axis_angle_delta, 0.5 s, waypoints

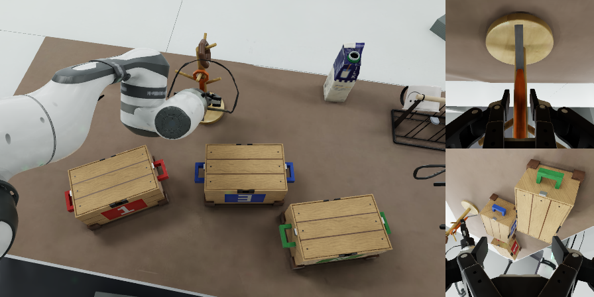R 407 -396 260, 13 69 -71, -87 -27 -42, 84. L 697 172 116, 73 3 -69, -4 100 0, 31. Camera 147 0 880, 44 9 -89, 19 -98 -1

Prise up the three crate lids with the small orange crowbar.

right position: 0.0 -0.1 0.0; rotation: -0.36 -0.78 0.51 0.3; gripper: 8.4
left position: -0.2 0.2 0.1; rotation: 0.89 -0.44 0.11 0.4; gripper: 0.0
